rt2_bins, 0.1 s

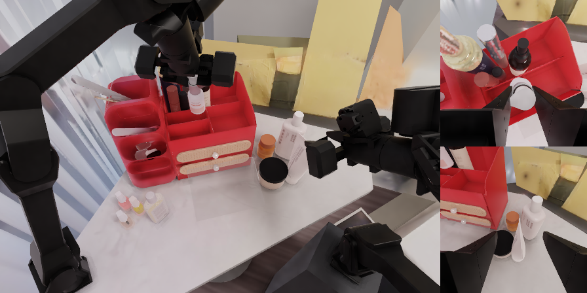R 205 -243 205, 74 34 -58, 41 -91 -1, 59. L 319 30 277, 46 -10 -88, -21 -98 0, 21. Camera -101 -10 571, 63 -3 -78, -5 -100 0

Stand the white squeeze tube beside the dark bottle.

0 131 129 120 127 128 128 119 129 127 123 129 132 128 226
